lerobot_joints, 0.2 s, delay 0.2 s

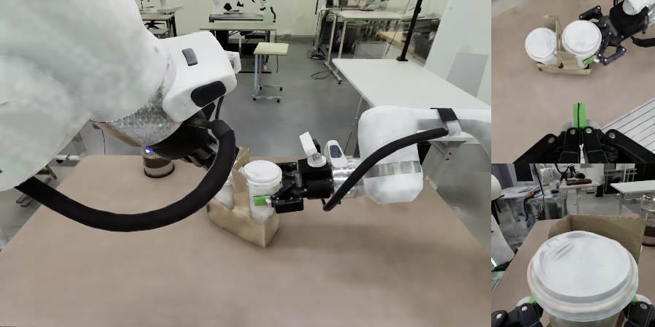R joints 118 -70 -87 -146 55 173 -129, 415 -15 154, 4 98 -18, 100 -4 0, 78. L joints -35 -47 -19 -147 3 134 -29, 275 57 318, 52 -25 -82, -43 -91 0, 0. Camera -64 5 569, 81 0 -58, 1 -100 1
{"right_j1.pos": 118.4, "right_j2.pos": -70.0, "right_j3.pos": -86.5, "right_j4.pos": -145.5, "right_j5.pos": 54.9, "right_j6.pos": 172.6, "right_j7.pos": -129.2, "right_grip.pos": 95, "left_j1.pos": -35.4, "left_j2.pos": -46.6, "left_j3.pos": -19.2, "left_j4.pos": -146.5, "left_j5.pos": 3.4, "left_j6.pos": 133.8, "left_j7.pos": -29.2, "left_grip.pos": 1}

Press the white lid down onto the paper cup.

{"right_j1.pos": 120.2, "right_j2.pos": -72.4, "right_j3.pos": -89.6, "right_j4.pos": -144.8, "right_j5.pos": 54.2, "right_j6.pos": 173.7, "right_j7.pos": -132.3, "right_grip.pos": 94, "left_j1.pos": -35.4, "left_j2.pos": -46.6, "left_j3.pos": -19.2, "left_j4.pos": -146.5, "left_j5.pos": 3.4, "left_j6.pos": 133.8, "left_j7.pos": -29.2, "left_grip.pos": 0}
